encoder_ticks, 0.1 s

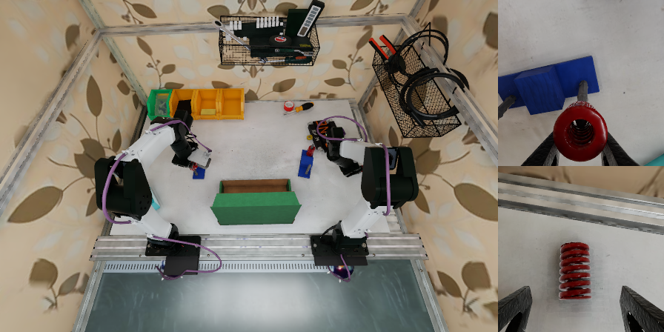R joints 0 102 54 -34 45 75, 311 -425 59, 10 -71 -70, -98 -18 3, 60. L joints -9 97 73 -64 1 97, 305 256 115, 4 0 -100, -96 27 -4, 28. Camera -114 -4 840, 49 3 -87, 0 -100 -4
2045,3207,2664,1664,2562,2904,60,1942,3146,2881,1315,2057,3151,28

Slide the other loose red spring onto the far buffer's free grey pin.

2037,3207,2643,1707,2554,2880,60,1942,3146,2881,1315,2056,3151,0
